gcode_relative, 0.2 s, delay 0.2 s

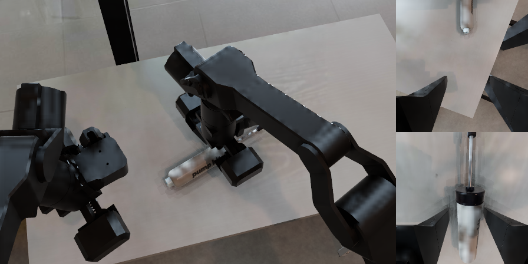R 408 -36 22, -2 -1 -100, -93 -37 2, 53. L 318 165 128, 15 -24 -96, -92 -39 -5, 66. Camera 82 57 759, 45 -8 -89, -18 -98 0

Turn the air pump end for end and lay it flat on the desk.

T1 G91 G1 X-0.2 Y-0.1 Z0.8 A0.1 B-0.2 C-0.1 S18.7
T2 G91 G1 X0.0 Y0.0 Z0.0 A0.0 B0.0 C0.0 S66.0
